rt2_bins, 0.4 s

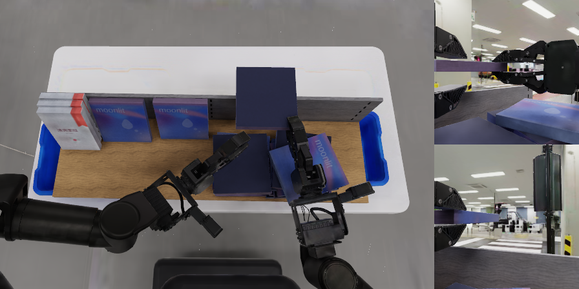R 439 -165 310, 98 20 0, 1 0 -100, 19. L 397 -50 300, 65 -76 -1, -2 0 -100, 37. Camera 165 3 1002, 30 1 -95, 2 -100 0

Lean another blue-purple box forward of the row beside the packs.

0 128 128 128 128 128 128 255 143 110 129 128 128 125 161
